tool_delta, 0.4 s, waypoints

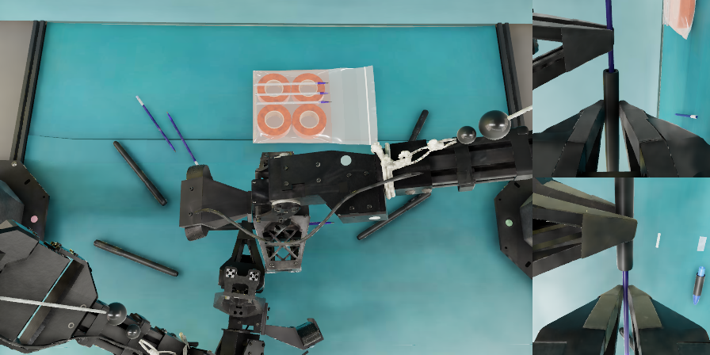R 17 689 147, -1 100 1, -4 -1 100, 2. L -26 698 138, 13 -1 99, -4 100 1, 8. Camera 801, 0 95 30, 100 0 0

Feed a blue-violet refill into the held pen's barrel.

R500500500500500500515 L500500500500500500492
